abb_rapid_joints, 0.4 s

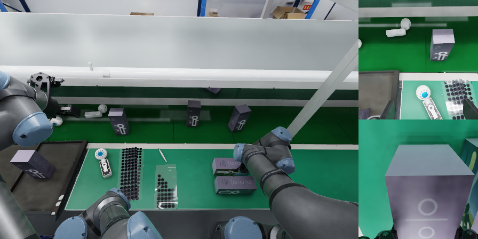R joints -100 -84 -135 -55 115 79, 331 -385 85, 0 42 -91, -100 0 0, 64. L joints -44 -53 -109 -85 71 41, 372 372 426, 49 3 -87, 3 -100 -2, 87. Camera -96 -56 932, 67 -3 -75, -1 -100 2
T_ROB_R: MoveAbsJ [-99.6,-83.8,-135.4,-55.0,114.5,79.2], vmax, fine, tool0;
T_ROB_R: g_MoveTo 63.6;
T_ROB_L: MoveAbsJ [-43.9,-53.0,-109.2,-85.4,71.1,40.5], vmax, fine, tool0;
T_ROB_L: g_MoveTo 87.1;

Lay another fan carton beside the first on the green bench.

T_ROB_R: MoveAbsJ [-99.7,-86.4,-137.3,-50.6,114.5,79.0], vmax, fine, tool0;
T_ROB_R: g_MoveTo 28.3;
